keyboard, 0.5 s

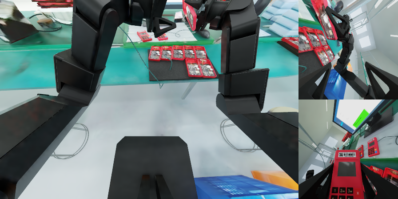R 160 115 495, -76 7 65, 39 85 37, 63. L 88 78 335, 97 15 19, 21 -90 -38, 87. Base. Camera 305, 0 87 50, 100 0 0

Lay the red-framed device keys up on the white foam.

R> d11 f25 w55 k1 e5 l20 x23 L> r2 s3
